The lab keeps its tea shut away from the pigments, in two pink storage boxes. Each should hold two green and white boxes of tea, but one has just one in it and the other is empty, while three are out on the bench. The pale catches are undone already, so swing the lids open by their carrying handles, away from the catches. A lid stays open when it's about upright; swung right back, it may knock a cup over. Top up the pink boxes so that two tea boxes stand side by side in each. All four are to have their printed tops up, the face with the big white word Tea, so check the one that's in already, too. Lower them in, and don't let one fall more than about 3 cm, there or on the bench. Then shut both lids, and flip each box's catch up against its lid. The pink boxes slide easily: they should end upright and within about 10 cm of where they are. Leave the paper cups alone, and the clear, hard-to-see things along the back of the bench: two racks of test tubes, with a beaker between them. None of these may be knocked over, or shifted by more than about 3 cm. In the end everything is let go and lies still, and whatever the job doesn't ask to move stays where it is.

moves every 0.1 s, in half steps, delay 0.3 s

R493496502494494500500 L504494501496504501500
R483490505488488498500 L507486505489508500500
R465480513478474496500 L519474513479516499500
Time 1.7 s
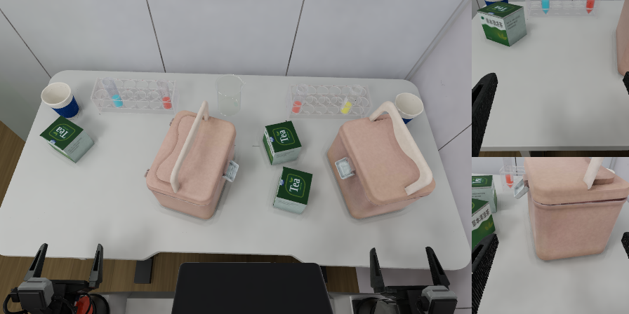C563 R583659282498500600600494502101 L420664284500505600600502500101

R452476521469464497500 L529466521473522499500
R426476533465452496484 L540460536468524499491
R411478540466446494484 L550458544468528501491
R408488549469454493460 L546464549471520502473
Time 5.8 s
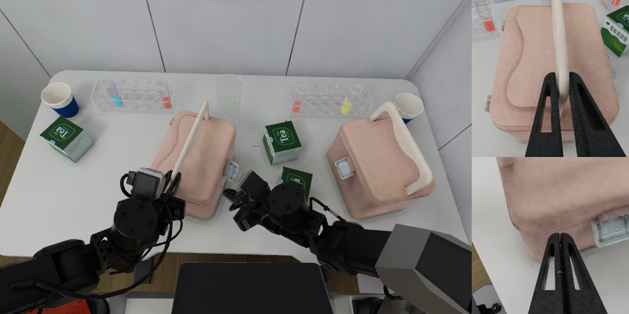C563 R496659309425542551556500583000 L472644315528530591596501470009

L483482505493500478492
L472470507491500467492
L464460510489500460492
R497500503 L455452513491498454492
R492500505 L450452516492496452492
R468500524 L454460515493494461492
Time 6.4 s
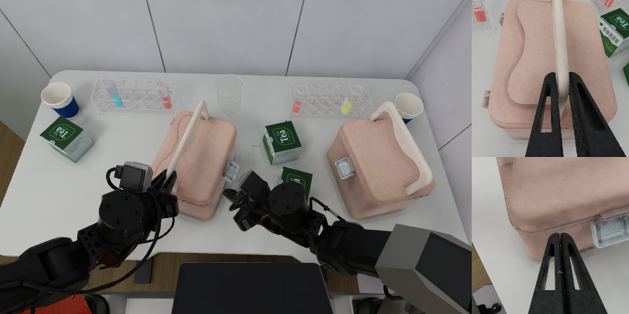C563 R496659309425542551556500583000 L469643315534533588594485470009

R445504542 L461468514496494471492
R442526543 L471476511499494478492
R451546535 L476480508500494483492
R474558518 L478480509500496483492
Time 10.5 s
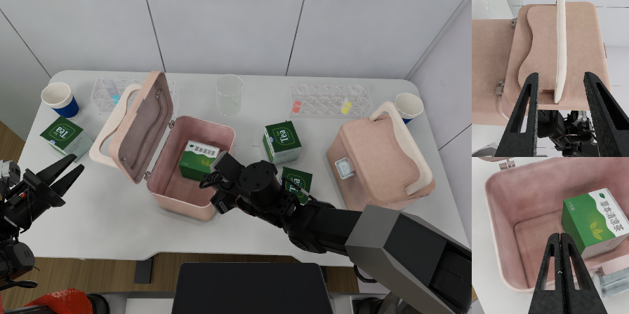C563 R484658318425543551557500582000 L424643320558506581504400505035

hold
hold
hold
hold
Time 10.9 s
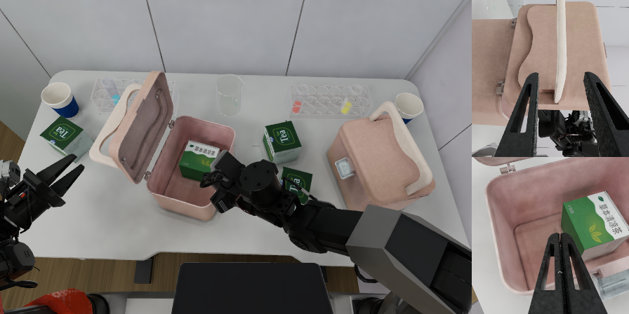C563 R484657318425542551557500582000 L424643320558506581504400505035

R523496496498500499500 L510478484508502507500
R548492492496500499500 L520456469516502514500
R590486488492502499500 L540422453529506525500
R616486485490504498500 L556404446538512531500
R635484481491508501514 L577396447543518535495
R640482478492510504508 L589402454543522535495
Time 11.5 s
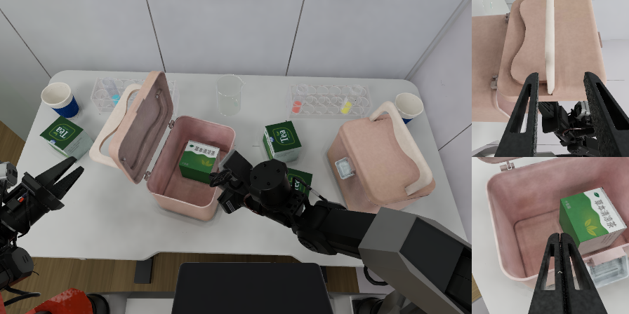C563 R490655317425543550556502583000 L427638316558505581510401499035

R640486476494512504513 L601426467537530533489
R636488477496514505507 L609446476533536531491
R626492475498518506515 L616478491523538530486
R619492477498520506511 L621496501518538528490
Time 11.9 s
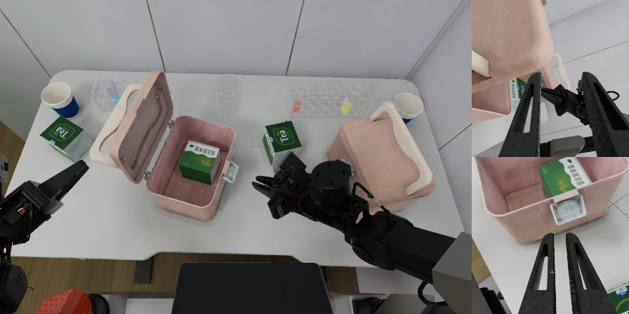C563 R514652313426545550559508580010 L441620307567498574531410470030

R613494475500522506515 L630520511513538530488
R613494477504528508510 L639532516511534534493
R606498479504530506512 L642544519510530536495
R599500480504532506507 L642550519511526534500
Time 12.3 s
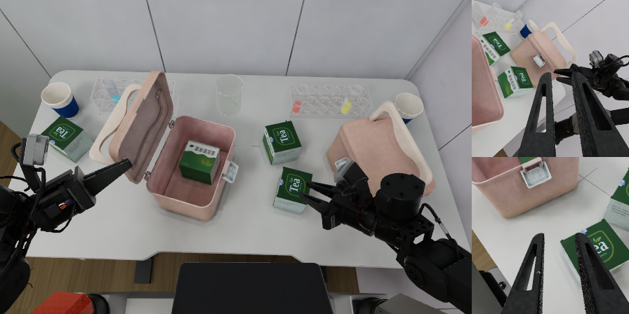C563 R538649308429542556566512574026 L462616307582502558540426446013

R589500483506534506505 L639558523511522534495
R585502484506536506500 L637562522511520534500
R579504486505536504500 L634564523514516531500
R578504490505538504500 L633566525517514530500
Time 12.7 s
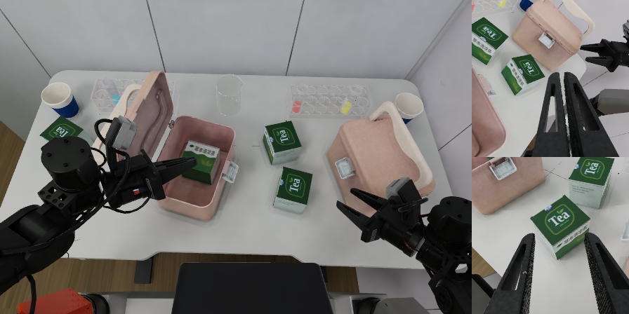C563 R559648303440536572579514560040 L490625312588520543547446430000

R575506493505536504500 L632570522518512528500
R573508497504536506500 L632570522518510528500
R573508503502534505500 L629572519520510526500
R574508508502530505500 L627572518522508523500
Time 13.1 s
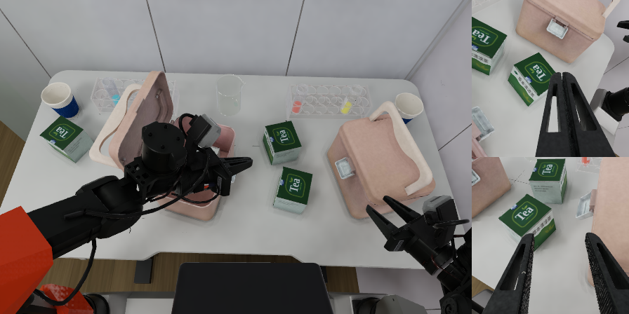C563 R571648301454531583589513544041 L512635317586531540549463421000

R573508516500522506500 L619572518520506520500
R572508520499516508500 L612570515521506518500
R558506521499508508500 L590556511519504513500
R548504520500504506500 L573546505514504509500
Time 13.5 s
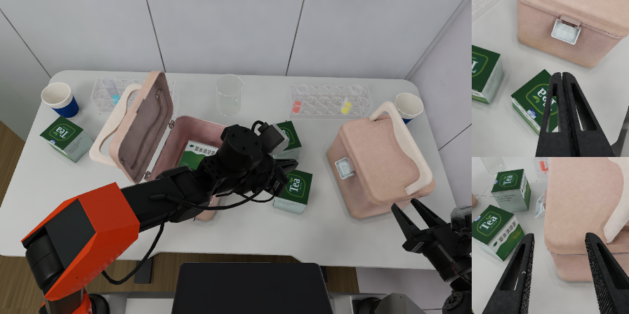C563 R586649302472527592596515525041 L538649322582540541550487414000

R528502512 L540528502507502505500
R513502505 L517508500
hold
hold
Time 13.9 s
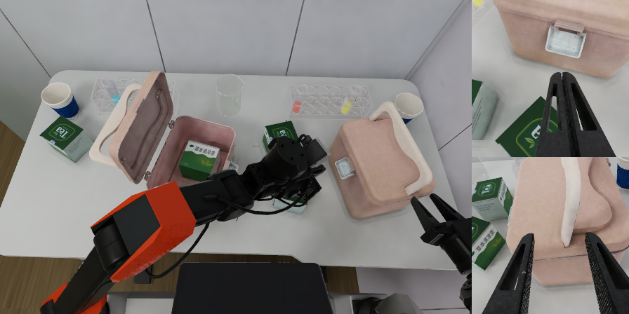C563 R596649306474526593596519521041 L552659324580541543548499412000

hold
hold
hold
hold
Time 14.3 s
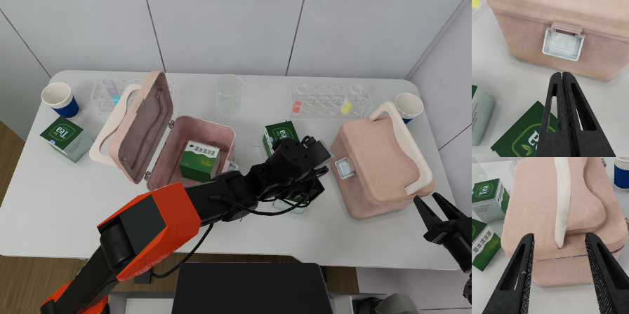C563 R596649306474526593596518521041 L552659324580541543548499412000

hold
R498504510499500504500
R497506520497500508500 L501502498
R490514533497498508500
R486516538498498506500
R485518535
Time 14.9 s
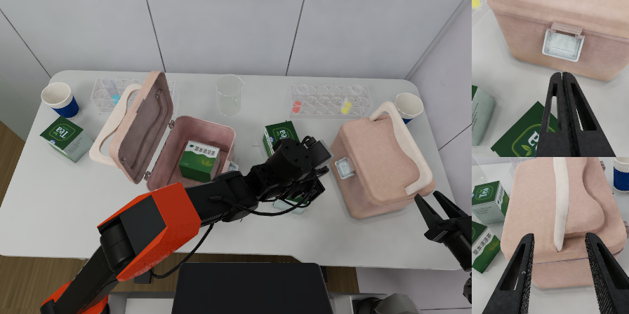C563 R596649308474525593596520521041 L552658324580541544548499412000

R485514529
R489510517497498501460
R494506506497498501460
R497504501499500502472
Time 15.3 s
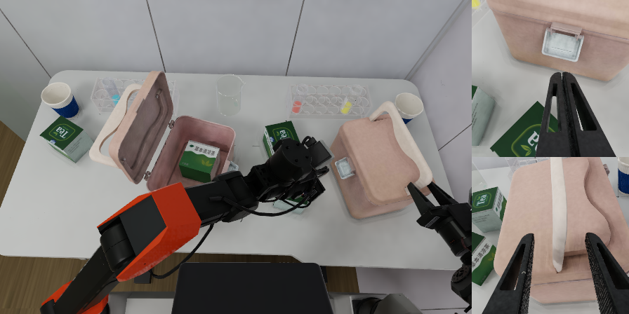C563 R595651314474525593595522521041 L552658324580541544548499412000

R500502500499500502492
R500502500499500502492
R500502500498502499492
R491504501498506499492
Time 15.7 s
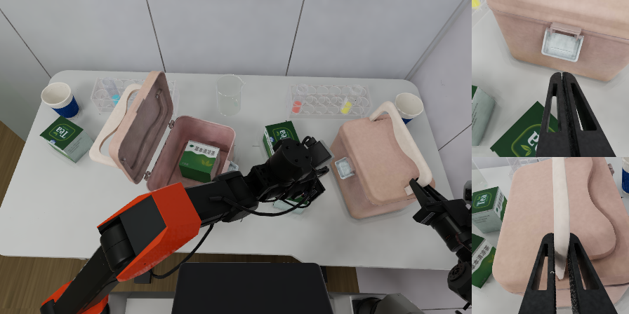C563 R594651315473525593595522522009 L552658324580541544548499412000

R482502502500510500492
R476502502500514500492
R470502500500514500492
R468500499500512500492
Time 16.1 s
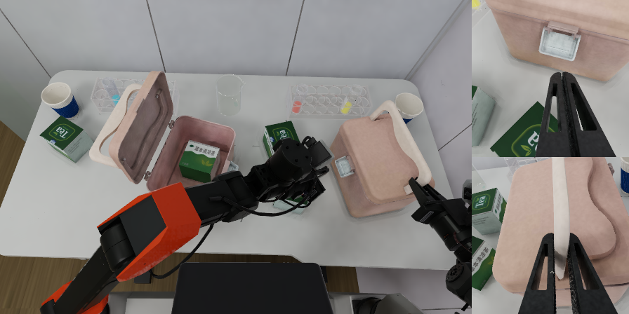C563 R593651316477526594596523518009 L552658324580541544548499412000

R468500499500510500492
R470498502500508500492
R471498502500508500492
R471498502500508500492
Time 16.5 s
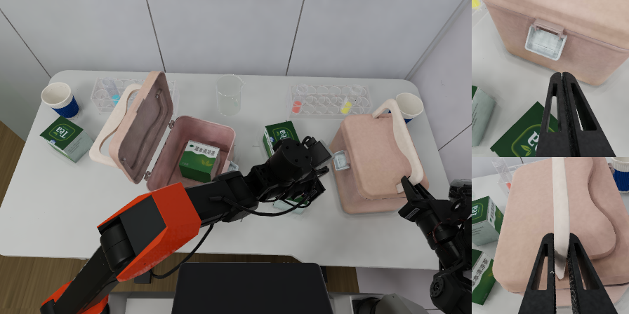C563 R590651317487526596597523507009 L552658324580541544548499412000

R471498502502508501492
R473496503502508501492
R473498503502506501492
R473496503501508503492
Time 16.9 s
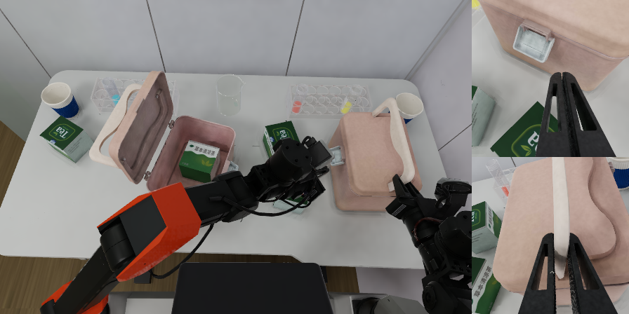C563 R586651317496527596597523498009 L552658324580541544548499412000

R473494505501508503492
R470490506503510510492
R471486509503512516492
R485476505506508525492
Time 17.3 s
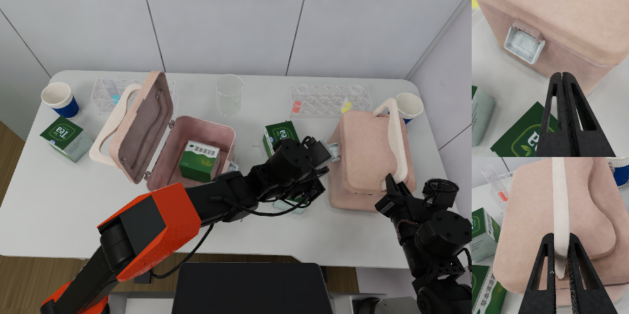C563 R582651318504526596597523490009 L552658324580541544548499412000

R501464503510502536492
R518458498512500538492
R530452498513504535492
R535454498514506531492 L511500506
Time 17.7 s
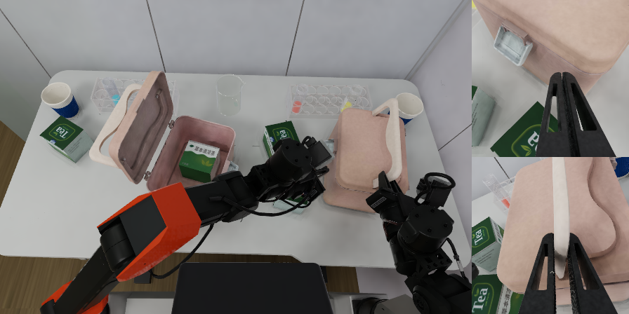C563 R579650318506528596590539483009 L552658324580541544548499412000

R535458498513506528492 L523500513
R529466498512504519492 L539500523
R522472499509504512492 L547506528
R515476501508504507492 L549514528
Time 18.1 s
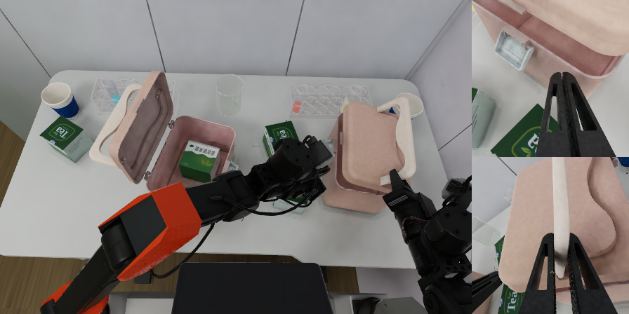C563 R582646318501526597580557484009 L553657325580540544548499412000

R513476500509504505492 L545518527
R511478500509502505492 L530544517
R508478501509502505492 L516566510
R517476500510502514492 L504556501
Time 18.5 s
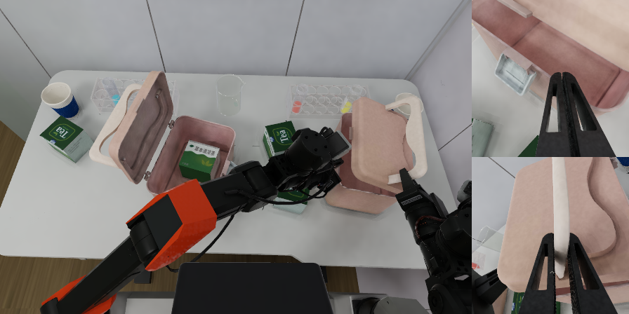C563 R586644317500524597575564484009 L562658330580540544548499412000

R524472498511502521492 L500534500
R536474496510504525492 L496528499495500507500
R541476493510504525492 L496526499495500507500
R549480494510506531492 L496526499497500508500
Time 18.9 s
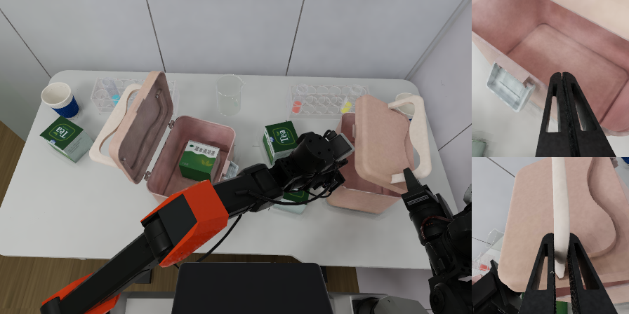C563 R587643317498522597569570486009 L565663332582537544548500412000

R556484493510506536492 L496526501498500506500
R567492492508508543492 L496526501496500505500
R576500489504512548492 L496524501496500505500
R579512488502510552492 L496522499498500506500
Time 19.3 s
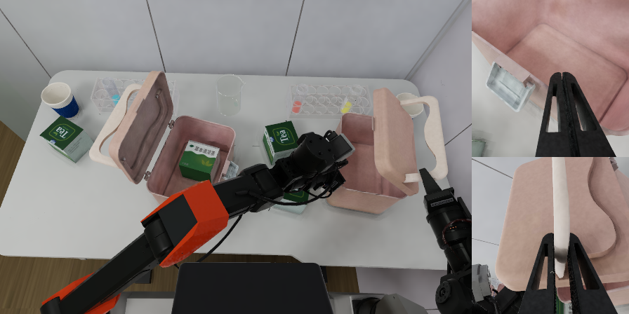C563 R593641316493517598552585489009 L566663332582537544548500412000

R581524489504510555492 L496522499498500506500
R565528492501508543492 L496522499496500505500
R547528494500508530491 L496522499496500505500
R525516496501506515527 L496518501
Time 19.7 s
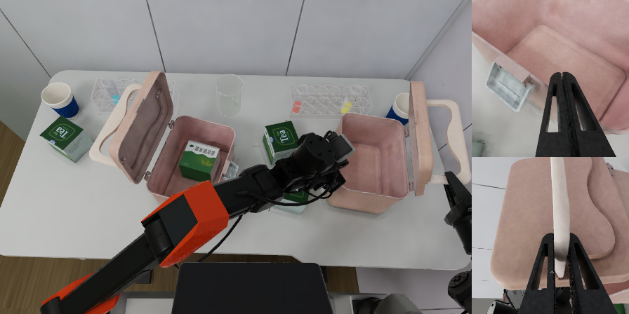C563 R604640314489509599520598493009 L566663331582537544547500412000

R513514498498506506527 L496516501
R503508499499502502521 L496516501
R501500498 L496516501
L496516501
